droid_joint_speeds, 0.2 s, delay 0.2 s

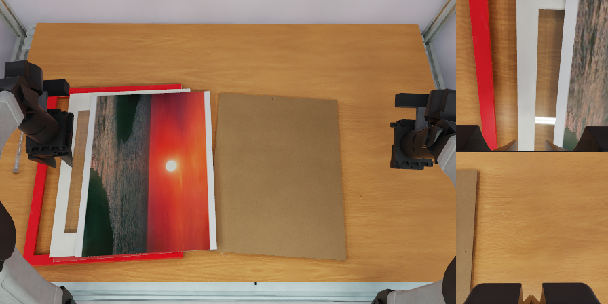R joints -14 95 63 -36 -5 -11, 328 -381 65, 40 -1 -92, -4 -100 0, 0. L joints 9 109 83 -58 1 5, 327 362 67, 10 0 -100, 7 -100 0, 35. Camera 18 5 843, 40 -1 -92, 0 -100 2

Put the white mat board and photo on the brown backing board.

[0.00, 0.00, 0.00, 0.00, 0.00, 0.00, 1.00, 0.00, 0.01, -0.01, 0.01, 0.00, 0.00, 0.54]
